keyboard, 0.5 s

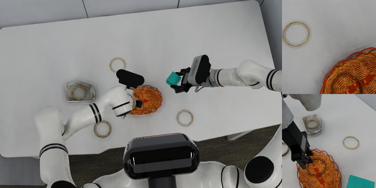R 132 1181 380, -60 77 21, 32 0 95, 46. L -36 1280 326, 8 96 26, 95 0 -30, 18. Camera 1366, 0 96 27, 100 0 0

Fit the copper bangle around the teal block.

R> x5 L> d14 f23 w3
